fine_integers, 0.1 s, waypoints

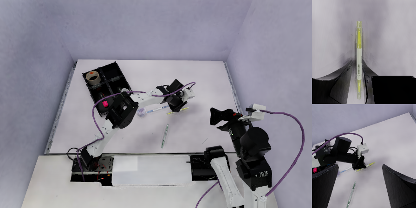R 136 -286 336, 100 4 -9, 1 -93 -38, 82. L 321 -167 19, 11 -59 -80, -95 -31 10, 18. Camera -183 2 942, 51 -3 -86, -2 -100 2
13588,-28649,33643,-20962,3628,-19000,8220,32139,-16663,1891,21461,-15018,6326,1791

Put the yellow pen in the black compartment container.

13583,-28645,33673,-20953,3615,-19010,8220,31851,-16435,306,21610,-14997,6064,1694
